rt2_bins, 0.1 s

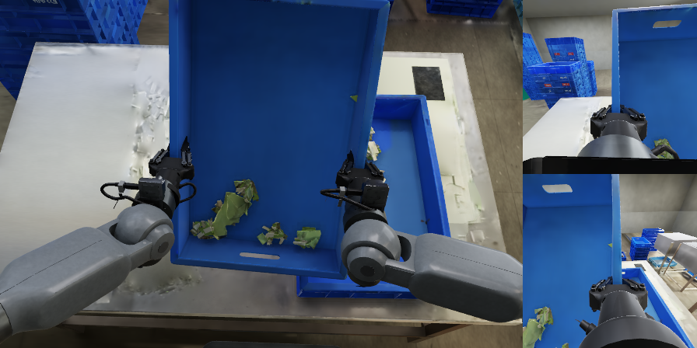R 588 -140 383, 87 -4 -50, -5 -100 0, 14. L 609 238 385, 92 -5 -39, -6 -100 -1, 18. Camera 110 47 1243, 44 1 -90, 3 -100 0

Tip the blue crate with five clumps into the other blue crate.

0 127 118 132 128 121 127 255 129 118 132 127 121 126 255
